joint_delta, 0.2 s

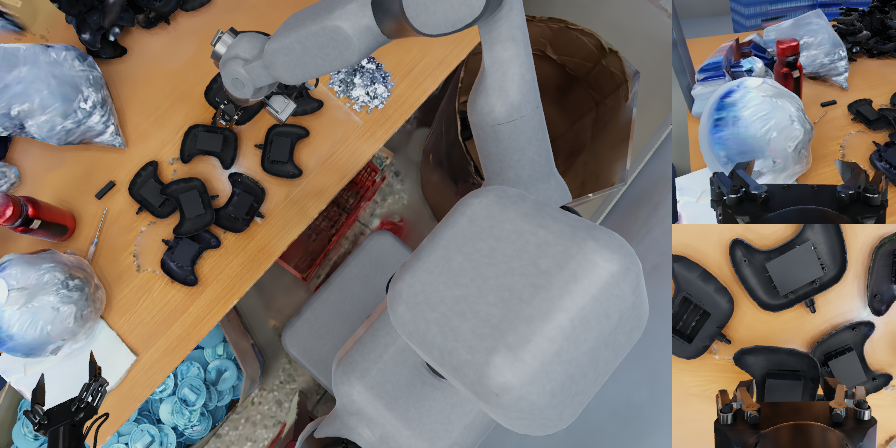R joints -114 -72 61 94 -13 25 -27, 567 -113 69, 31 5 -95, -13 99 1, 70. L joints 134 -29 -104 -115 -67 34 31, 414 436 173, 75 -33 -58, -39 -92 2, 88. Camera 130 64 1108, 11 -13 -99, -74 -67 0

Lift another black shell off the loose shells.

R459483511408595493427459
